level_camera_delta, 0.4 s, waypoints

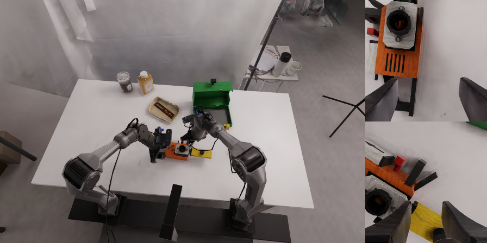R 66 945 456, -10 99 7, 93 7 37, 33. L -88 921 383, 39 92 -1, -7 2 -100, 63. Camera 1059, 0 86 51, 100 -1 0

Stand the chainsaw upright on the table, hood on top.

R470536527505562492499 L494496495497512491499
